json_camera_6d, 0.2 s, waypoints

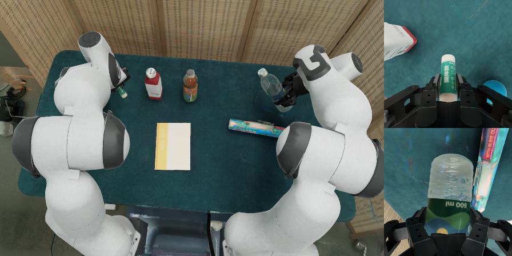R 347 -134 1165, -49 20 85, -26 89 -37, 63. L -305 -170 1191, 2 31 95, -75 63 -19, 24. Camera 1188, 1 -38 -93
{"right": {"position": [0.347, -0.134, 1.165], "rotation": [0.830, 0.403, 0.384, -0.264, 0.892, -0.366], "gripper": 0.063}, "left": {"position": [-0.305, -0.170, 1.191], "rotation": [0.656, 0.714, -0.244, -0.755, 0.629, -0.186], "gripper": 0.024}}

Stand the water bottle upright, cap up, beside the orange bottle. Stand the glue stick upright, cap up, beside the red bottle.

{"right": {"position": [0.258, -0.164, 1.180], "rotation": [0.643, 0.384, 0.662, -0.191, 0.918, -0.347], "gripper": 0.023}, "left": {"position": [-0.307, -0.185, 1.217], "rotation": [0.516, 0.856, 0.022, -0.846, 0.514, -0.141], "gripper": 0.000}}
